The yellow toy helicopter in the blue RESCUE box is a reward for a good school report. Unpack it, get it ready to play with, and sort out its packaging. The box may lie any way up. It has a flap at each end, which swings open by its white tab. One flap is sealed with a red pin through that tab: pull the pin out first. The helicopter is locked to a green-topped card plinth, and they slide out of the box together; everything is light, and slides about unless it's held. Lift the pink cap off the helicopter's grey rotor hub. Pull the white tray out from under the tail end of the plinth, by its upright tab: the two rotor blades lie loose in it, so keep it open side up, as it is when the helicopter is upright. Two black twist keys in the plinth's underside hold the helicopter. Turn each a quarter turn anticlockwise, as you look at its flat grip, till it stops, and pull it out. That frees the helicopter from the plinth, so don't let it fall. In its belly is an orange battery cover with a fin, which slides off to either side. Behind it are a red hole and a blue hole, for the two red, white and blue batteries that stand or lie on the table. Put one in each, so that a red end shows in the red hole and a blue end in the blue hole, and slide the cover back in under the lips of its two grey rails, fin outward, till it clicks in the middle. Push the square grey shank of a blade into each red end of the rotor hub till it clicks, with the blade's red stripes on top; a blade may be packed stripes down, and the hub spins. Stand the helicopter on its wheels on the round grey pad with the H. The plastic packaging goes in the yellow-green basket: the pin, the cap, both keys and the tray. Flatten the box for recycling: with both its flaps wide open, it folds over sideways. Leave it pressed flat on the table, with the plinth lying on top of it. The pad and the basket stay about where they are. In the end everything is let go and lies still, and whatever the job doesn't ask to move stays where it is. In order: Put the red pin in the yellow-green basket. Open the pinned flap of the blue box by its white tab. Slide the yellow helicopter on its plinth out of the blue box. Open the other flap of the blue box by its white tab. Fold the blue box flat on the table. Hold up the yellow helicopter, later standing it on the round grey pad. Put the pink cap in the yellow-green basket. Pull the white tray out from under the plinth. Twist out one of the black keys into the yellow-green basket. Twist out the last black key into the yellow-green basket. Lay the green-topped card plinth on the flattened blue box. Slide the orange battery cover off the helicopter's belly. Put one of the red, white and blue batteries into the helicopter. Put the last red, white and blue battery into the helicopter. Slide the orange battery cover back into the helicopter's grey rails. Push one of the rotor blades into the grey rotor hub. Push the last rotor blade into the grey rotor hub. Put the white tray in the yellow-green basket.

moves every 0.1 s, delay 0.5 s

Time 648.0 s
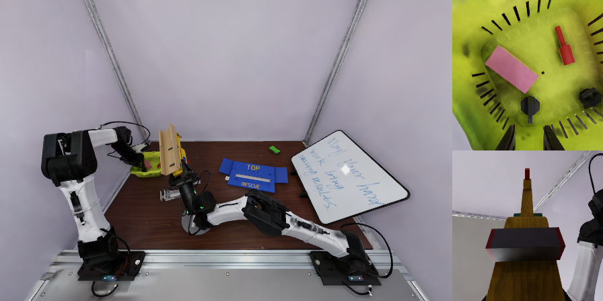C539 R448603365462441571411544489044 L377646405509597525595499469027

L529451456506476491515
L530451458506476490523
L530452461507477490514
L535451466509478489513
